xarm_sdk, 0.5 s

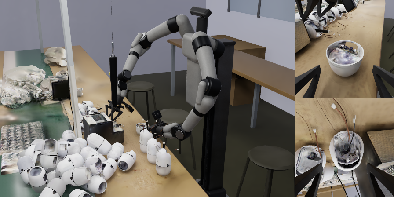R 492 -75 80, 47 20 -86, -11 98 17, 76. L 318 55 39, 40 -89 -23, -91 -41 -1, 89. Camera 930 1692 857, -33 -88 -34, -94 35 0
right.set_servo_cartesian([491.8, -74.8, 79.9, 169.0, 29.1, -179.1])
right.set_gripper_position(719)
left.set_servo_cartesian([317.7, 54.7, 38.7, -177.1, -76.5, -68.9])
left.set_gripper_position(842)

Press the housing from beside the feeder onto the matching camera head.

right.set_servo_cartesian([494.1, -70.2, 62.2, 168.9, 28.8, -179.0])
right.set_gripper_position(715)
left.set_servo_cartesian([324.3, 43.9, 33.3, -179.1, -76.5, -66.4])
left.set_gripper_position(850)
